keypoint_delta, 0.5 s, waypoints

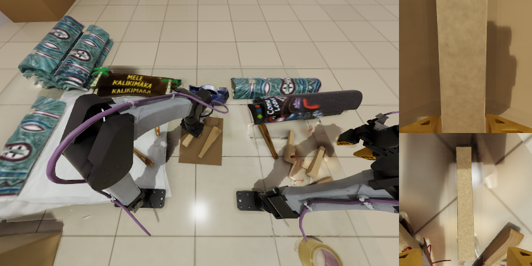R 570 434 125, -1 100 -2, 74 0 -67, 53. L -32 532 232, 1 100 1, 85 0 -52, 25. Camera 563, 0 92 40, 100 0 0

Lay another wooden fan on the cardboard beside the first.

R500499500503500496496500503 L501508501494500500502500495
